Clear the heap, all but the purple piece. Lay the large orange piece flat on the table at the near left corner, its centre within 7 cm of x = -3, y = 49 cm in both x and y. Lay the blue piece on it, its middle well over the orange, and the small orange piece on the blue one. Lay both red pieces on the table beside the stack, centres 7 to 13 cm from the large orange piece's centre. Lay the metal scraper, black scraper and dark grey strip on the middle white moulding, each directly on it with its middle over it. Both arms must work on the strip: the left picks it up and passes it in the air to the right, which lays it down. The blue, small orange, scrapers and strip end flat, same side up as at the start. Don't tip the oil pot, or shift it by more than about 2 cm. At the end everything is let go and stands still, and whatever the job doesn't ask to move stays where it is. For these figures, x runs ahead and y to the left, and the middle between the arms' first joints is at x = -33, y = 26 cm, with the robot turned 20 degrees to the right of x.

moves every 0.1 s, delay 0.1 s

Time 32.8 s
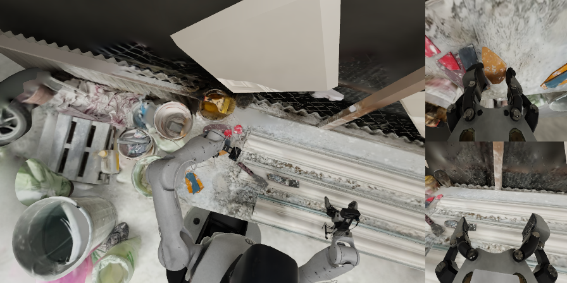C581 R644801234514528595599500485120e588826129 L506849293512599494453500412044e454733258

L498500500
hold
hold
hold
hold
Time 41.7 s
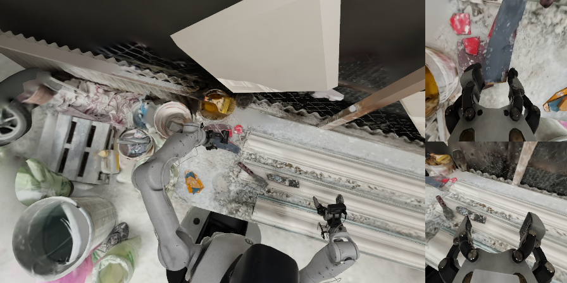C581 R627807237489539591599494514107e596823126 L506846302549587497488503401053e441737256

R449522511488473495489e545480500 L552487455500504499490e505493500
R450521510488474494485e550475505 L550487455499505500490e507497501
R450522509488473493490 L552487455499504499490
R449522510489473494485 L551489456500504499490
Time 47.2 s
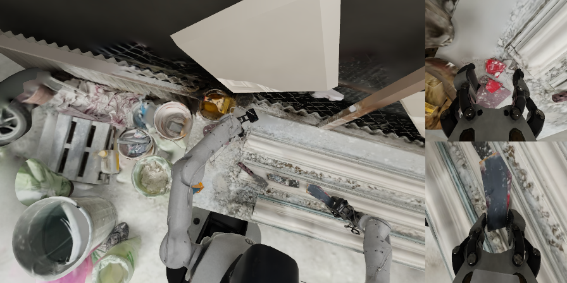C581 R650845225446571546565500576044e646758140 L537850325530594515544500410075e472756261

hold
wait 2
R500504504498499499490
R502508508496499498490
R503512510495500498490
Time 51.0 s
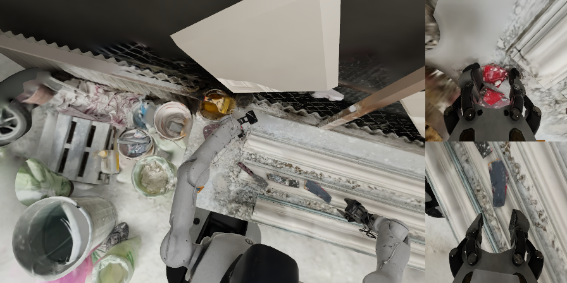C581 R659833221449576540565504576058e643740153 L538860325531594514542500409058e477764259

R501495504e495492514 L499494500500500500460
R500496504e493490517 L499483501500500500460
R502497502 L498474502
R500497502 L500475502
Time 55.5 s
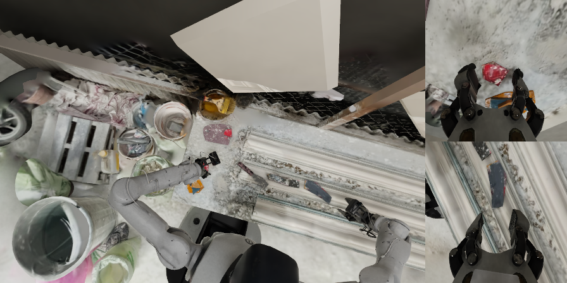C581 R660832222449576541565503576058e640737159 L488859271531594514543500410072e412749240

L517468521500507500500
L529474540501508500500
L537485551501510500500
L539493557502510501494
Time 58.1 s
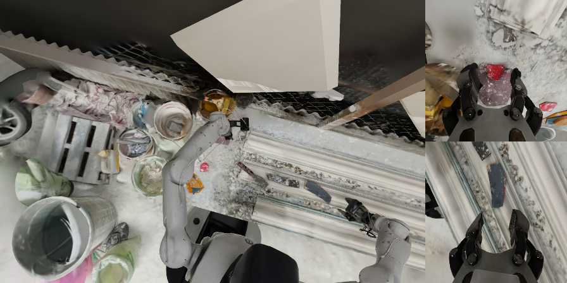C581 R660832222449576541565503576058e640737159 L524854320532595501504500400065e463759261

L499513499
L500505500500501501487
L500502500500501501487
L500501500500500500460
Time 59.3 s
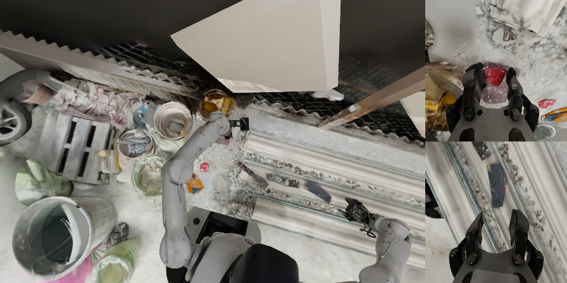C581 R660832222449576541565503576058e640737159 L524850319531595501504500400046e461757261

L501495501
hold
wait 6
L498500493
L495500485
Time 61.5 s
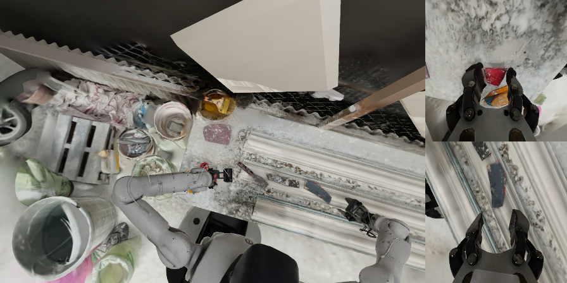C581 R660832222449576541565503576058e640737159 L501851254531595503504502400046e414752242

L498522491
L499515496
L499508499
L499504499
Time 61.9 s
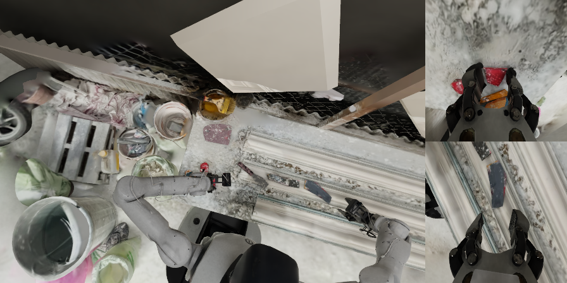C581 R660832222449576541565503576058e640737159 L500859250531595502504500400046e414755242

L500502500499500501516
L500502500499500501516
L500502500500501500513
L500501500
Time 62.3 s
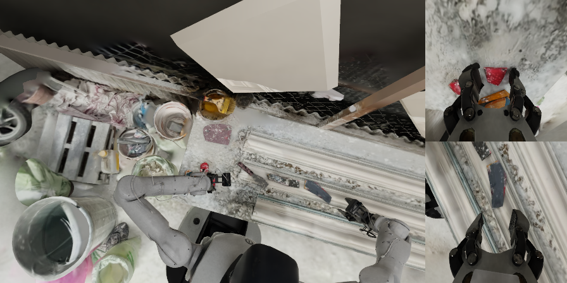C581 R660832222449576541565503576058e640737159 L500859250531595501504500400059e415756242

hold
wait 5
L500494500
L500489500
L500474501
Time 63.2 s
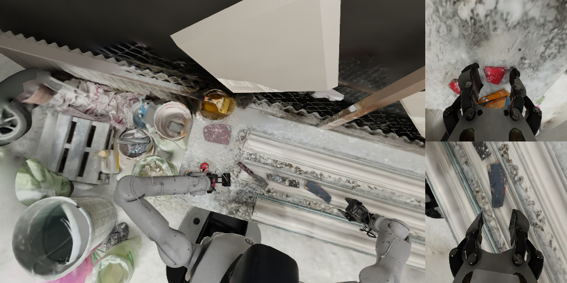C581 R660832222449576541565503576058e640737159 L499858249530595500503499400061e414755241

L499462502
L499457503
L498457503
L499468503
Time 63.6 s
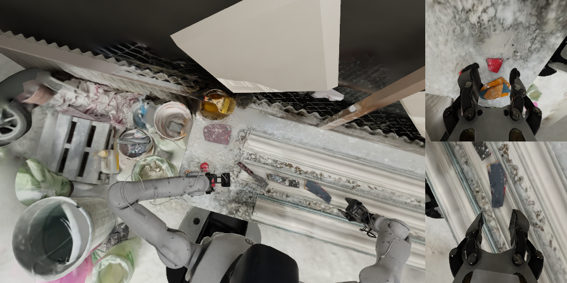C581 R660832222449576541565503576058e640737159 L498845249530595499503498400061e409752236

L501479503
L500490501
L501496502
L501498501
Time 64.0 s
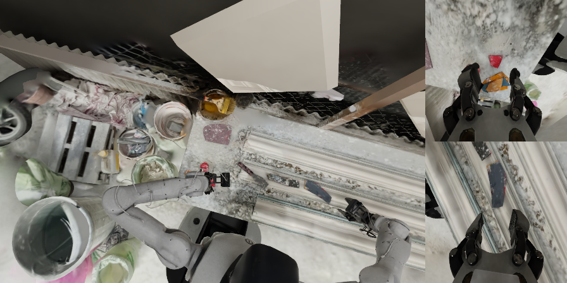C581 R660832222449576541565503576058e640737159 L497838249531595500503499400061e406750233

L501498501
L501498501
hold
hold
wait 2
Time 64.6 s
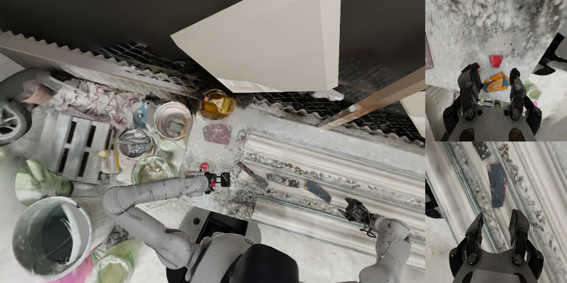C581 R660832222449576541565503576058e640737159 L497837250531595501503500400061e406750232

hold
hold
hold
hold
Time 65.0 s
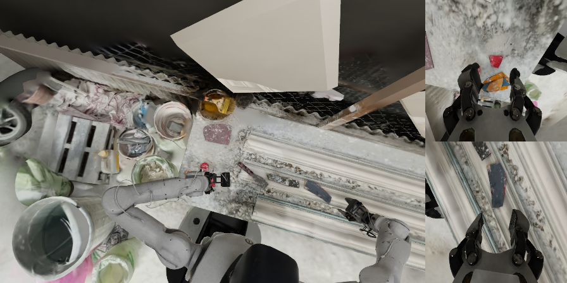C581 R660832222449576541565503576058e640737159 L498837250531595501503500400061e406750232

hold
hold
hold
hold
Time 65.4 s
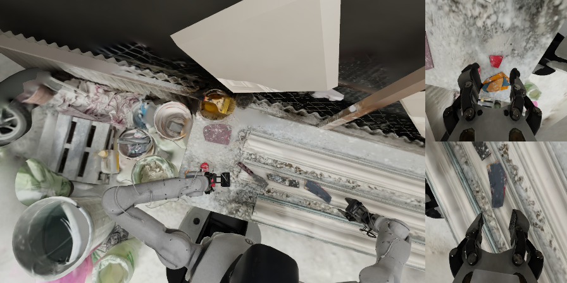C581 R660832222449576541565503576058e640737159 L498837250531595501503500400061e406750232

hold
hold
hold
hold
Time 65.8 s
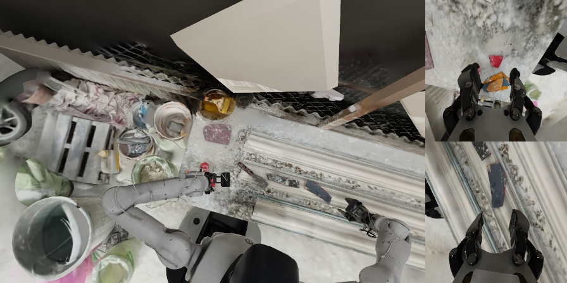C581 R660832222449576541565503576058e640737159 L498837250531595501503500400061e406750232

done
